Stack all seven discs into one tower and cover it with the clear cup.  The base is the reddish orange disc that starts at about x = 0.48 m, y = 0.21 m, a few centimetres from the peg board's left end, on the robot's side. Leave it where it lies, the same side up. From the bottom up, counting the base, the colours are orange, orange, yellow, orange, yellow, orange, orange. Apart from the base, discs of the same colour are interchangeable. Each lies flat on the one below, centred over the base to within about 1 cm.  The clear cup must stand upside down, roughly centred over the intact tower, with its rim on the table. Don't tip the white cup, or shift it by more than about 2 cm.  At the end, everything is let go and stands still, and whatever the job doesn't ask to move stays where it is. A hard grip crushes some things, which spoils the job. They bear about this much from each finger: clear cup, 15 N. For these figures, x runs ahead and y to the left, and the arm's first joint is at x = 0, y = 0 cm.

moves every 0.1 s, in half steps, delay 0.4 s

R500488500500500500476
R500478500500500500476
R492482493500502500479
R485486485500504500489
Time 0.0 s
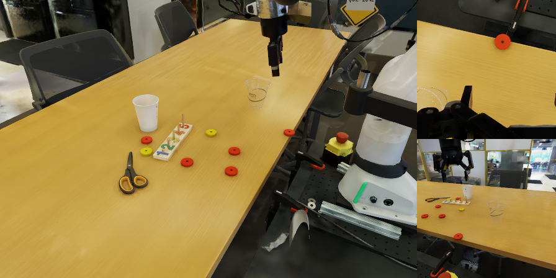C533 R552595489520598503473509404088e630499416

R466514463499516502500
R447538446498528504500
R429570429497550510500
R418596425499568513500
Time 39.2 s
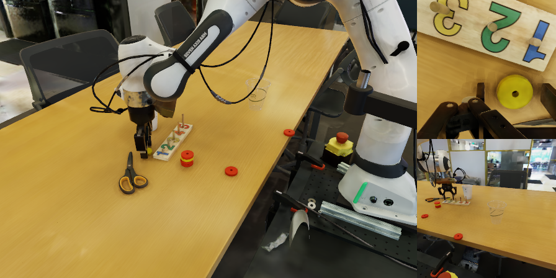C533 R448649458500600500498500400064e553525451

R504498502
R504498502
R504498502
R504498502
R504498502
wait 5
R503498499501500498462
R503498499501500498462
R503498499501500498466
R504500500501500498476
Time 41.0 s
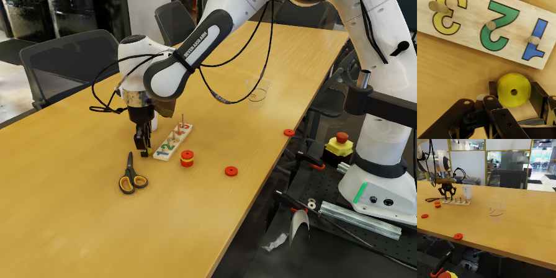C533 R448649458500600500497500400039e553525451

hold
hold
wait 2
R500482500
R503464499
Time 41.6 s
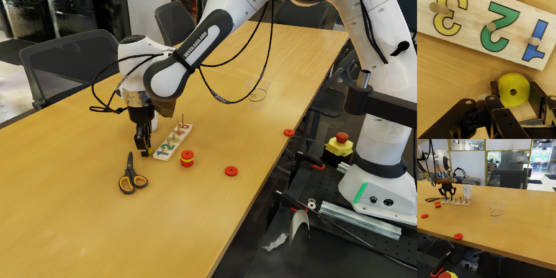C533 R448649458500600500498500400037e553524451

R521434491499504502490
R537410482497508501490
R576410462497514501490
R609418446496520500490
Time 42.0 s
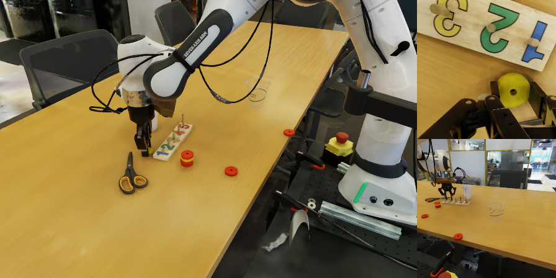C533 R448648458501600500498500400037e553524451

R637446438496522500490
R653470433495524502490
R642494441495520504490
R625510447496516507490
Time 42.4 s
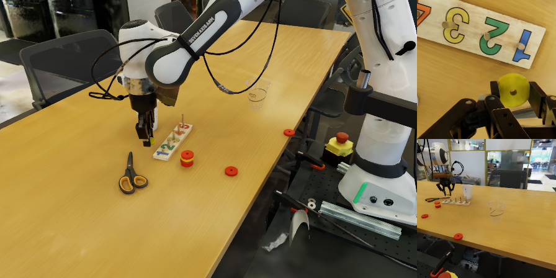C533 R453637457500600502494502400037e559517447

R589522462496512507490
R556528473496508507490
R523526483496504507490
R502524488493504508490
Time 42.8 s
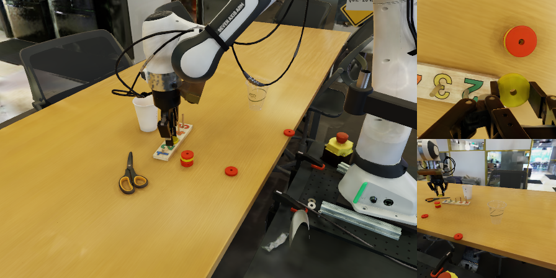C533 R472632448503600502484502401037e572506440

R489518492493502508490
R483516493493502508490
R482512492494502506490
R482510492494502506490
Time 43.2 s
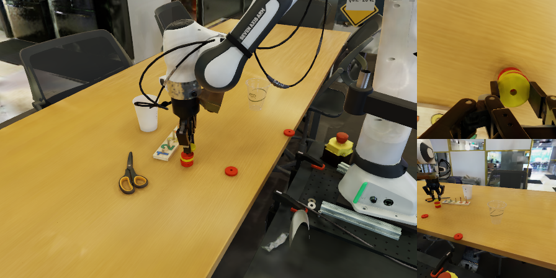C533 R483636445503600502481503402037e579502436

R480510491494502506490
R480510491494502506490
R480510491494502506490
R480510491494500506490
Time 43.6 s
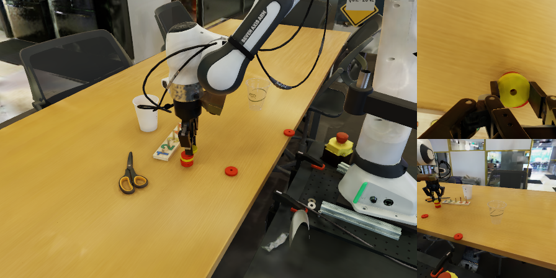C533 R484637445503600502481503402037e579502436

R484508491494500506490
R488506493
R492502493
R496500495
R496498498
R498496499
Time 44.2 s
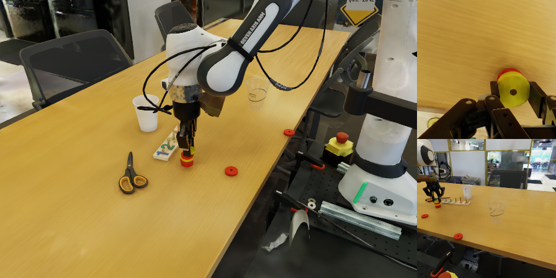C533 R482638445501600501480501402037e578503437

hold
R499496502
R499496502
hold
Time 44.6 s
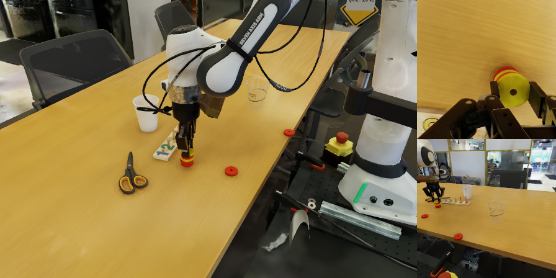C533 R482639444500600500480500402037e577503437

hold
hold
hold
hold
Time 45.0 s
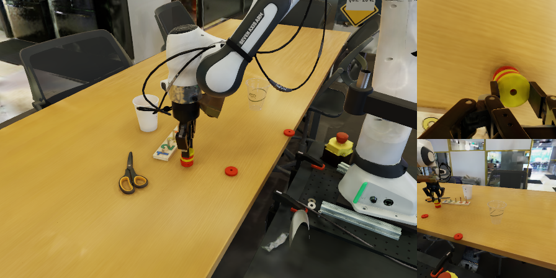C533 R482639444500600499480499402037e577503437

R502500501501500498518
R502500501501500498518
R502500501501500498517
R504500502501500498508
R504500502
hold
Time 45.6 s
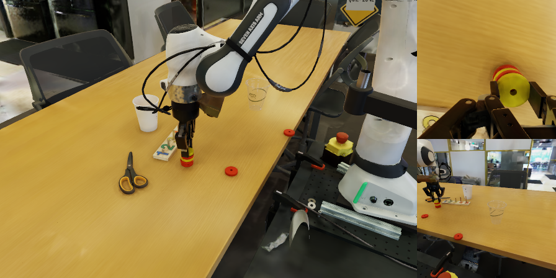C533 R481639444500600499480499402042e577503437

hold
hold
hold
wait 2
R500488500
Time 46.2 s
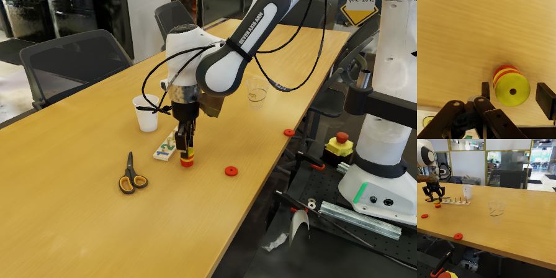C533 R481639444500600499480499402055e577503437

R500476500
R514458508
R528444511
R569446529499502502509
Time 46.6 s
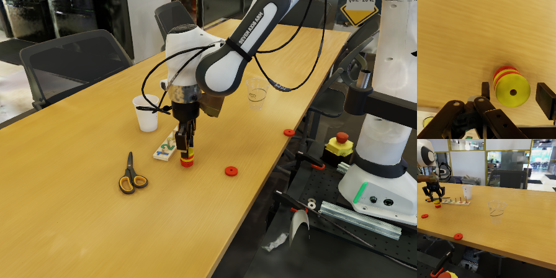C533 R482639444500600499480499402055e578503437

R605456546499504502509
R640476561501506503506
R659492569502508501500
R663504569503510504500
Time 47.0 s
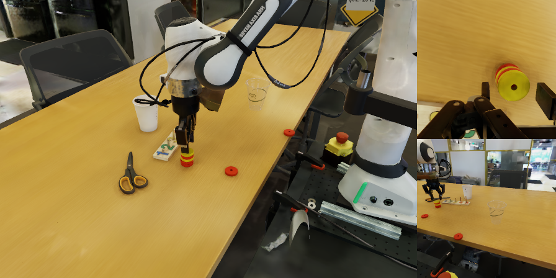C533 R483634445501600500480500402056e581501435

R659512567503510504500
R655518567503510506500
R651522567504510509500
R646524566504512509500
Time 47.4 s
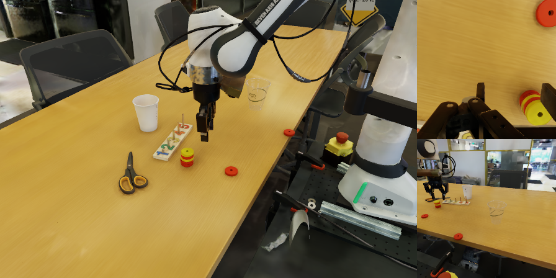C533 R499630454503600499477499403064e593497429

R643526567504512509500
R642526566504510509500
R641526568504510509500
R641528568505508507500
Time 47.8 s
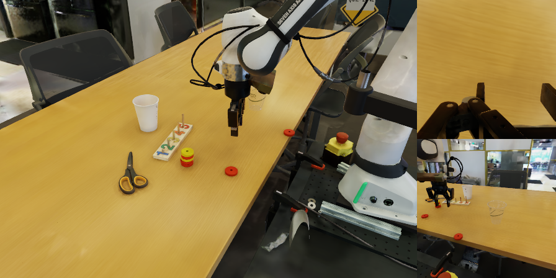C533 R522633465504600498472499404064e604496424

R641530568508508507500
R629532564509504505500
R619536558509502505500
R584538542507500504500
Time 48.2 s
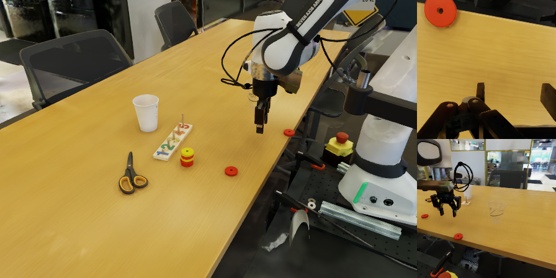C533 R543637475503600497466498406064e612496420

R557540529507498504500
R528536515505498503500
R513534509506498501500
R507530508506498501500
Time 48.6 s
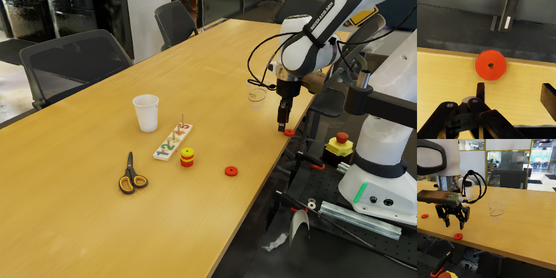C533 R562641484501600497463498407064e616496419

R504528509506498501500
R504522509
R504516509
R504512509
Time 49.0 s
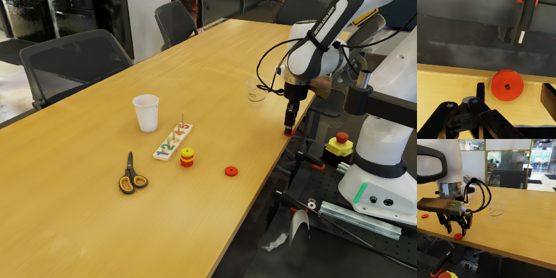C533 R567645485500600498462498407064e615496421

R504510509
R504508509
R504508509
R505508507
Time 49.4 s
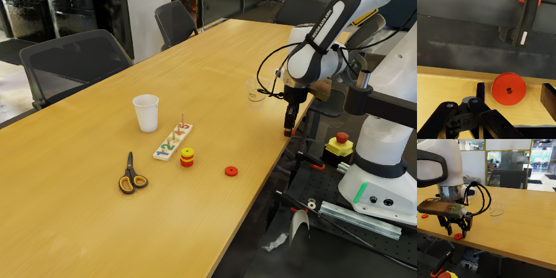C533 R567647485501600498463498407064e613495423

R505506503
R502504501
hold
hold
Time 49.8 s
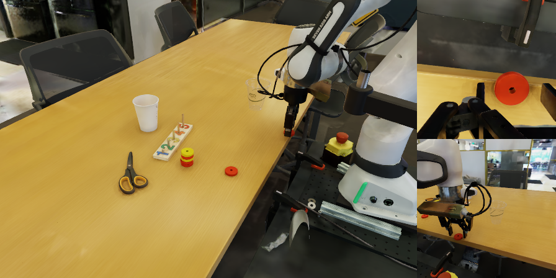C533 R567648486500600499463499407064e612495424

hold
hold
R500498500500500500462
R500498500500500500462
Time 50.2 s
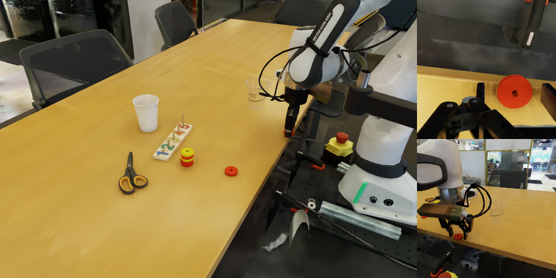C533 R568648487500600500463500407064e612495425

R500498500500500500466
R500498500500500500476
R500498500500500500485
R500498500500500500489
